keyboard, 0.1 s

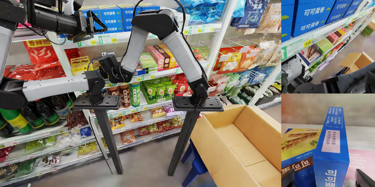R -186 366 669, -33 21 92, 94 -2 34, 70. L -169 136 520, 61 39 69, 79 -39 -47, 89. Camera 419, -1 65 76, 100 2 0

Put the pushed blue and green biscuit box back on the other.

R> a1 f1 w2 x1 L> x1
